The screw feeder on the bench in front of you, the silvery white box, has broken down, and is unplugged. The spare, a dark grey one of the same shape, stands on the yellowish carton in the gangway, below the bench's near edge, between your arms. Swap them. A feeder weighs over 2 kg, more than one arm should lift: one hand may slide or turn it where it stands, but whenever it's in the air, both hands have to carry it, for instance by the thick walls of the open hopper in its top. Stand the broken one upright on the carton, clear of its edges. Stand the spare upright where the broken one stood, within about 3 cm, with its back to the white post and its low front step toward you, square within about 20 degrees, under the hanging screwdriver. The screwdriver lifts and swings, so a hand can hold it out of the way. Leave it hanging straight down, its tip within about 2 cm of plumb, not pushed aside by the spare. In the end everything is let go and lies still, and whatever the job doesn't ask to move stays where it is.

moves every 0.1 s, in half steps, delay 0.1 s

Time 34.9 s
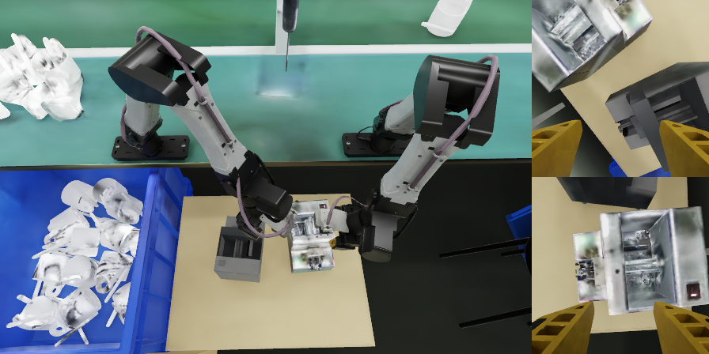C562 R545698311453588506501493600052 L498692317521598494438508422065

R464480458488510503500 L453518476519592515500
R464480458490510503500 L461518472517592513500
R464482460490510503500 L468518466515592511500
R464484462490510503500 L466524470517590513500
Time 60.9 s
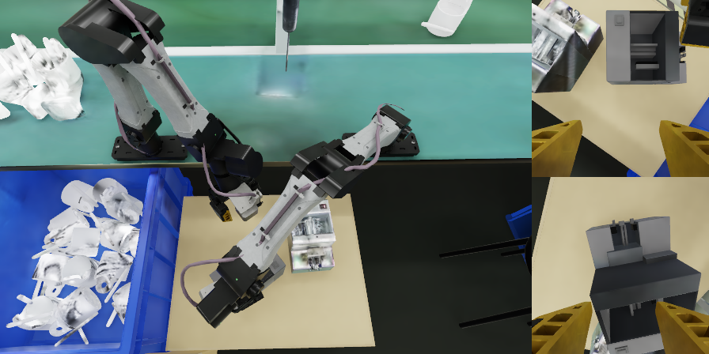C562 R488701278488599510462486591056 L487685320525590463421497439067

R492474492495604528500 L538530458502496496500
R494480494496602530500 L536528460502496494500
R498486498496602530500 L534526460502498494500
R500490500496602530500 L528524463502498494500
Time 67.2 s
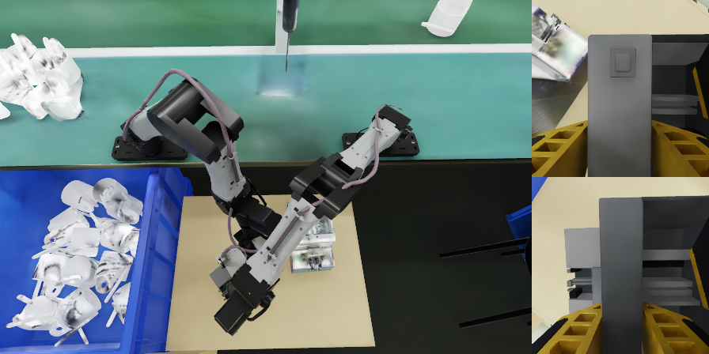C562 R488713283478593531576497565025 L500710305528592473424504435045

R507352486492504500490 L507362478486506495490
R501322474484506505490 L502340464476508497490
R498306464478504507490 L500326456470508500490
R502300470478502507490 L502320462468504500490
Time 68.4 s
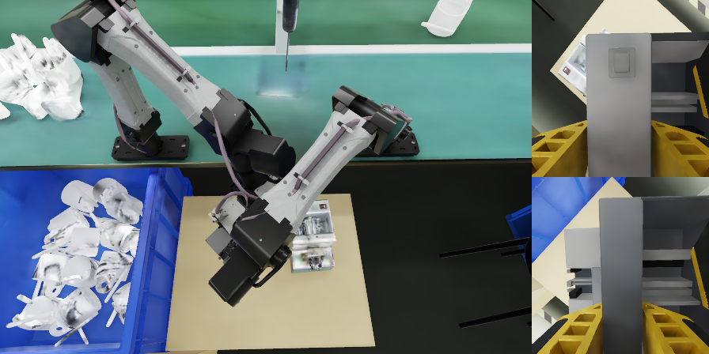C562 R493658297477591534570491571025 L504653320531593482430510430044

R521336565482476503490 L509342562474480491490
R520350577484472503490 L506354576475476489490
R518360587486470501490 L504364586475474489490
R513376599486468501490 L499380598477472487490
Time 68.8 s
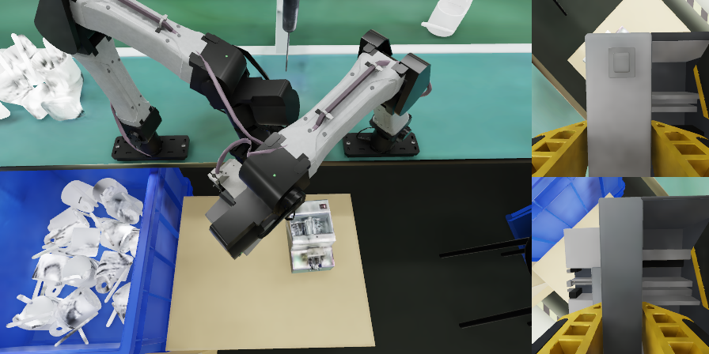C562 R495642311475592530564492576025 L504637334533593483436509424044

R509386608488466503490 L493392606477472487490
R504404616488464507490 L488410615479470489490
R496416618490464508490 L482422617479470489490
R492432621490464508490 L478436617479468487490
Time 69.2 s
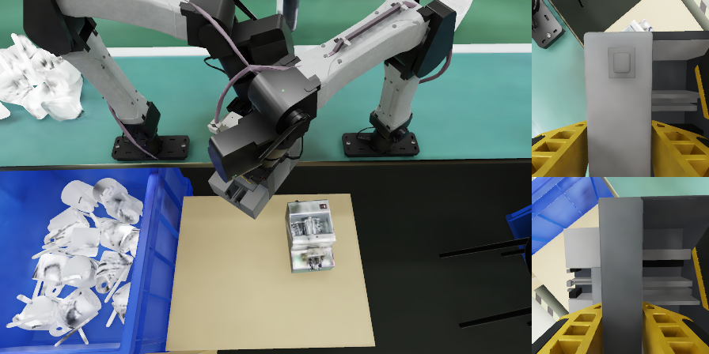C562 R496633331476594524555493583025 L501629356535593485445507417044

R488440621493462510490 L476444619481468485490
R484450623495460512490 L470454620483466487490
R482458623497458512490 L466462618485464485490
R480466617497456512490 L464470612485462485490
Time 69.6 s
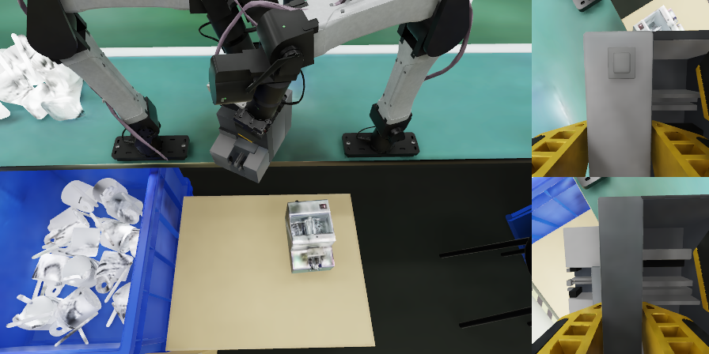C562 R494632354474595517541495591025 L496628379537592489459506409045

R482476611497456512490 L461480606485462485490
R482490589495462512490 L468494584485468485490
R485500567493466512490 L475506561485472483490
R490510541493476510490 L488516535485480483490
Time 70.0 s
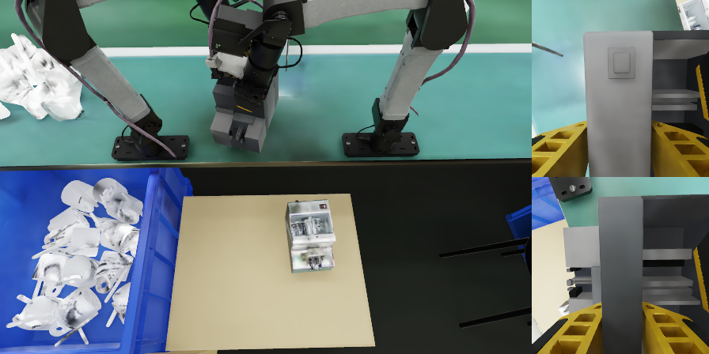C562 R491636373472595511524495597025 L488632398538592496476506403045

R489518523493482512490 L493522516487486483490
R486516507495488512490 L496520500489494483490
R488514501495492512490 L498516494489498483490
R488510495497496510490 L499512488493500486490
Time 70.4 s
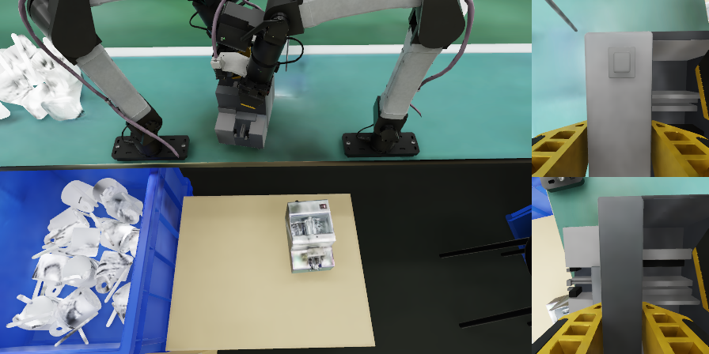C562 R492641377469595507516498599025 L487638402542591496484503401045

R486508495498498506490 L497508486494502492490
R484506495 L495506484496502494490
R484506495 L493506486496502494490
R484506495 L493506486496502496490
R484506495 L495506486
R484506495 L495506484496502496490
R484506495 L495506486
R484506495498500504529 L493506486496502496526
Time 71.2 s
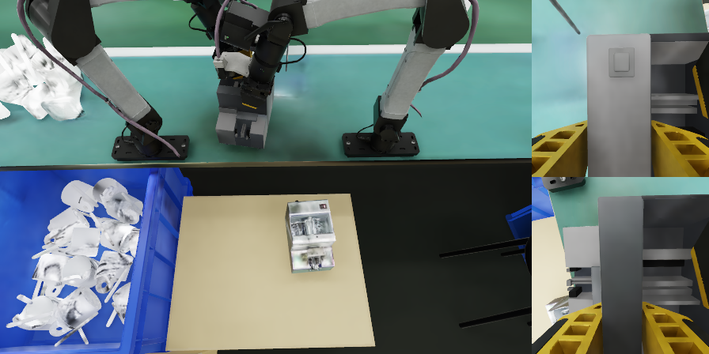C562 R492641377468595506516499599025 L488638402544590495484503401044

R484506495498500504529 L493506486496502496526
R484504495498500504522 L493504486496502496521
R486498493 L497496490
R490494493 L500494494
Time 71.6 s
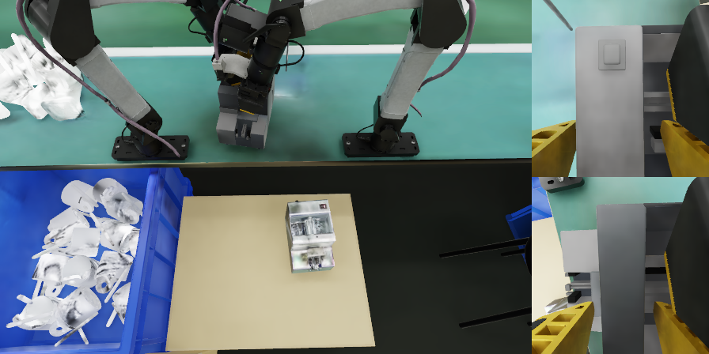C562 R491643378467594506516499599052 L487639401545589493484501401069

R494496492 L500496498
R502474494 L492486500
R512452493 L484474503
R520424493 L476456507
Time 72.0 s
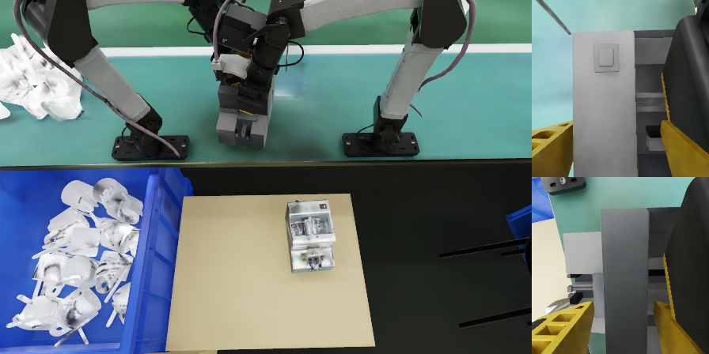C562 R492642376470595505515499599052 L486639400545589493484500401069

R518396497501502510500 L477436511
R501402478508486510500 L481424513506502494500
R486420457514468507500 L481422515508502492500
R473454439526446497500 L478436533507498490500
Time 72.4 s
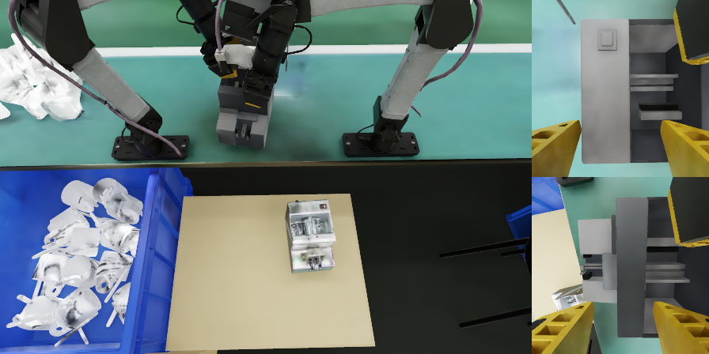C562 R495631372471595505510498600052 L480631400543590492484498401069

R467478440535434488500 L475450553509494490500
R462506456545430480508 L468466578509490488500
R464516470551430475508 L461476590509490486500
R467524488553430471508 L463500596503498478500
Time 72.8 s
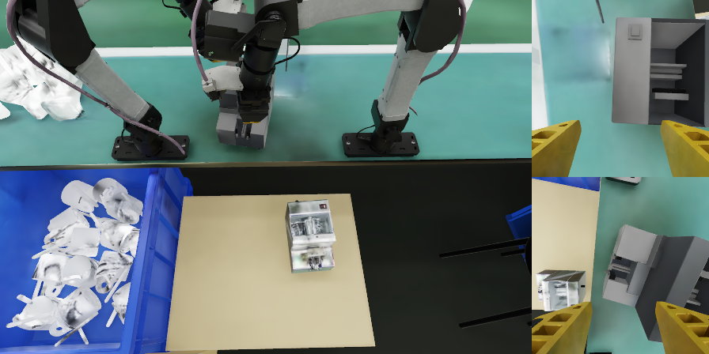C562 R490633362479597513473482595059 L474626411550587499493503400069

R470528494555432469505 L469518598499506472500
R476530497554432465507 L490548579490520460500
R478530497554432463505 L509568558484528453500
R480528493552432461505 L520582539483530447500
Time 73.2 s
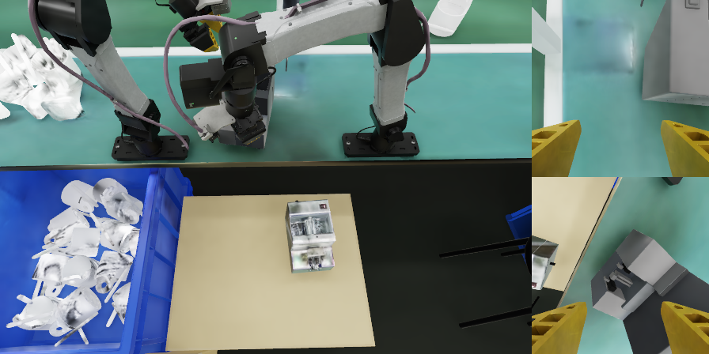C562 R487641359491594532438470572067 L469635424562578491491496400069

R477526489552432461500 L520590531483524445500
R479528487552434457500 L502584534489514446500
R479530487550434455500 L488576543497504448500
R484542499546442454500 L476554549508496456500
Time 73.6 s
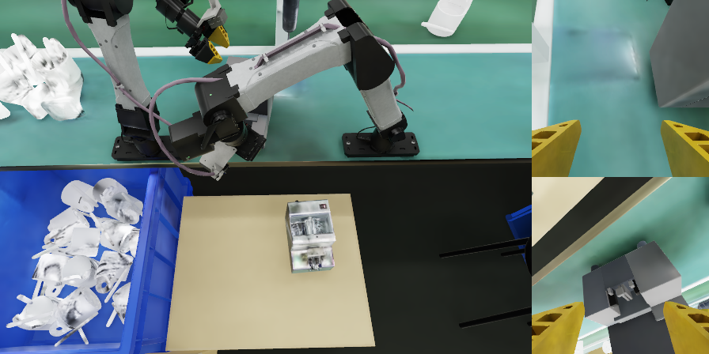C562 R485649355500585553411476539069 L469651431578560481482491402069

R488550509544448450500 L470540548510492463500
R493548520536460454500 L472526539511492471500
R495544524530470460500 L476522535509492478500
R493516518519480477500 L487514525507496484500
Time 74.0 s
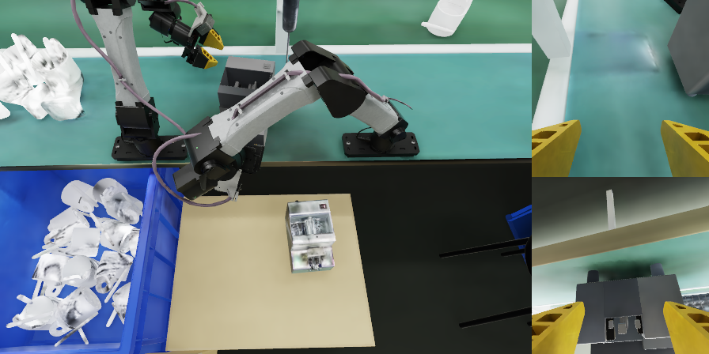C562 R485660357509572569401496516069 L464657438587548487487498401069

R489496511511486489500 L495506516503498490500
R486484505506490498500 L499504512502500494500
R488484503504492498500 L499504512
R490486503502494498500 L499506512
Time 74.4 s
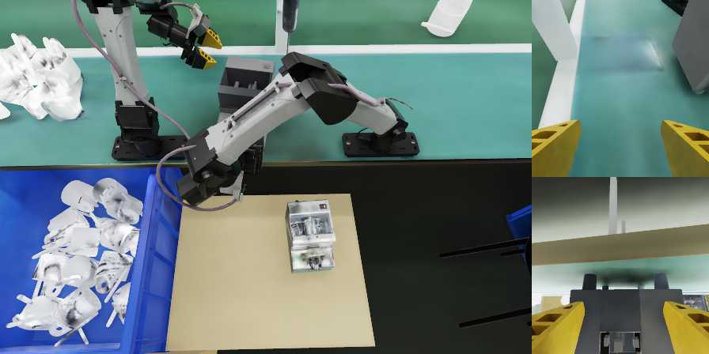C562 R485661358509569572401499513069 L463657438589545489487501401069

R492486500 L497506512
R494490502 L497504512
R496494502 L499500510
R498496500 L500498504
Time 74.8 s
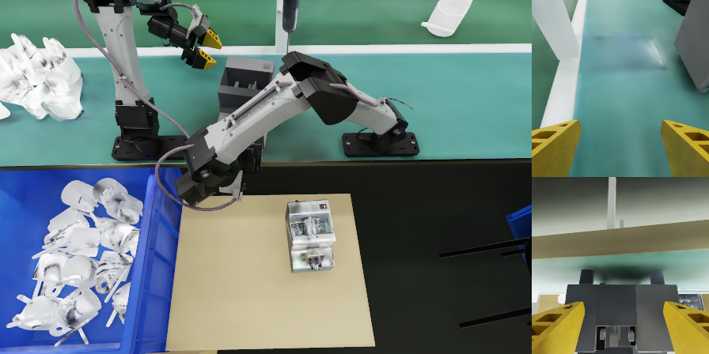C562 R484660358508569572401500510069 L463658440589544489487501401069

hold
hold
hold
R499500514500506500500
R498500532502510500500
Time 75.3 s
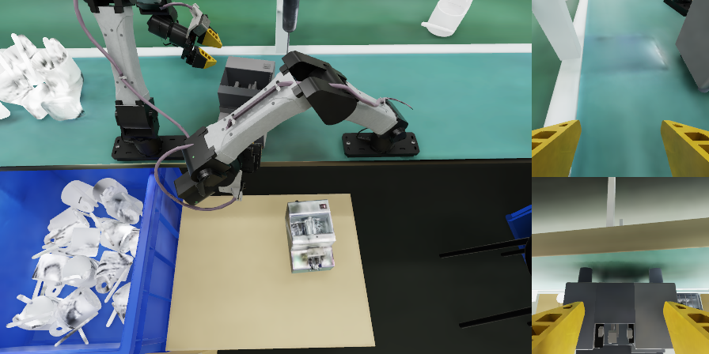C562 R484659358508568573401500510069 L463658440589544489487502401069

R498498544504510500500
R499498558506510500500
R501494562510506499500
R503492566512504499500
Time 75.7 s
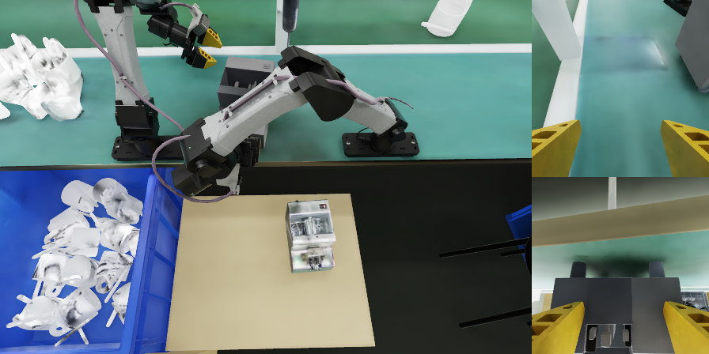C562 R483659362510568573401500514070 L463658440589544489487501401069

R506488584516504497500
R507478598520504497500
R510472612524502495500
R510470626528502495500
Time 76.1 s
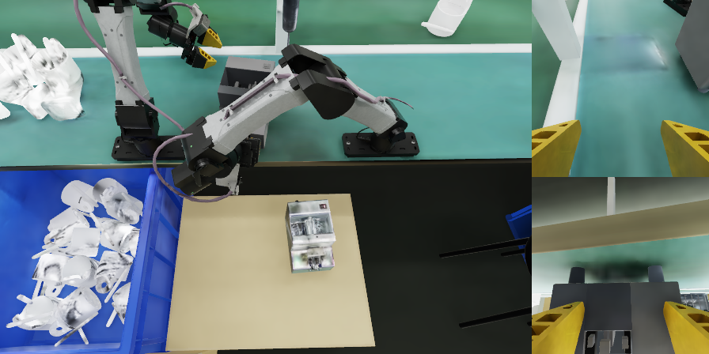C562 R483660362508571570401497514070 L463658440589544489487501401069

R513470638532502492500
R516470649536502490500
R515468643537502488500
R518464649539502488500
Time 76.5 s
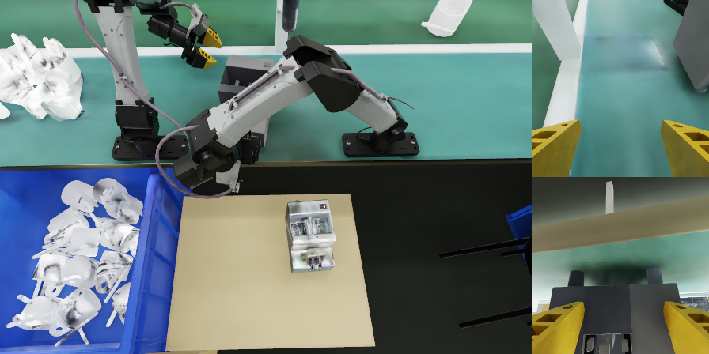C562 R483660366508572569401497514070 L463658440589544489487501401069

R520462649538500490500
R520460655540502492500
R521458647538500490500
R522458659541504488500
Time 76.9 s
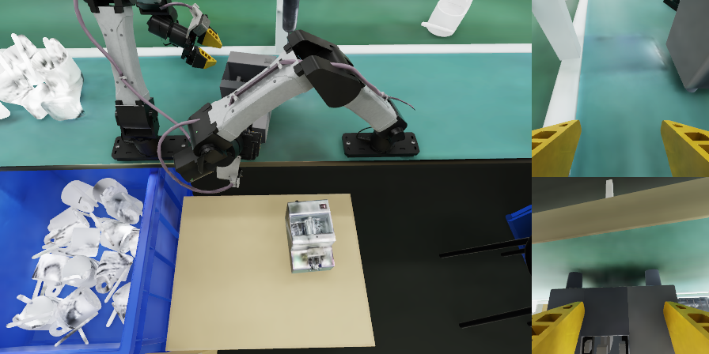C562 R483661367507572569401496514070 L463658440589544489487501401069

R523460647537502488500
R521458635539502488500
R521456643538504492500
R525458647538502494500
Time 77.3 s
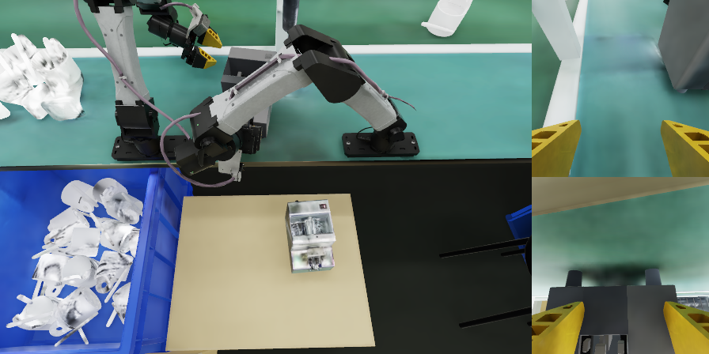C562 R483661371507572569401497513070 L463658440589544489487501401069

R525460643538502490500
R525458637541504488500
R525456635542504490500
R525454641542504492500
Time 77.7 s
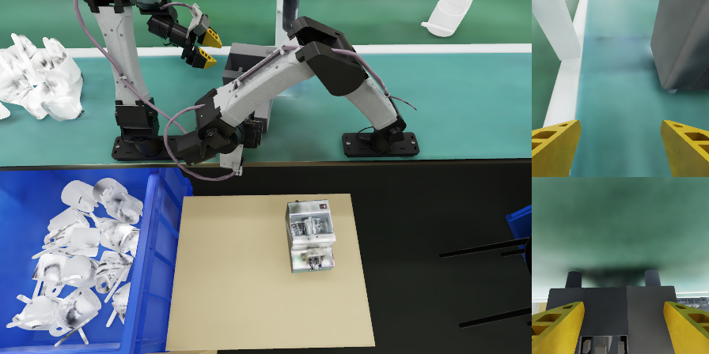C562 R484661375507572569401497513070 L463658440589544489487501401069

R529458647540504492500
R527456641541502488500
R531454643542504490500
R532452649544506490500
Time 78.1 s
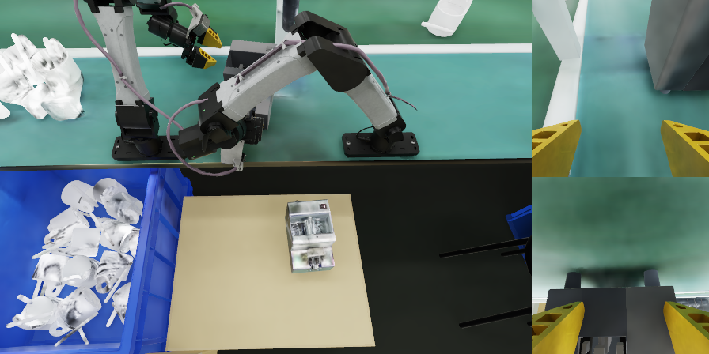C562 R484661378506572569401497512070 L463658440589544489487501401069

R531454641540504490500
R532452653543506488500
R535456640539506488500
R536454660546508490500
